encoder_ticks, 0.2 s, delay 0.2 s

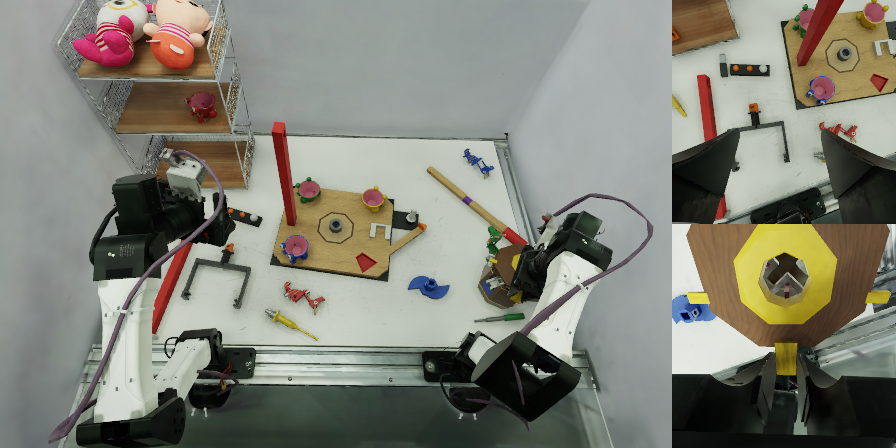R joints -37 65 61 -74 -3 -10, 140 -407 157, 22 -10 -97, -43 -90 0, 20. L joints 6 53 72 -58 23 10, 235 274 295, 76 -31 -57, -31 -95 10, 86. Camera -160 31 953, 51 -2 -86, 1 -100 3
1631,2782,2740,1210,2018,1930,20,2111,2647,2870,1385,2304,2165,86

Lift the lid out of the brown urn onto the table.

1629,2797,2829,1144,2016,1928,0,2111,2647,2870,1385,2304,2165,86
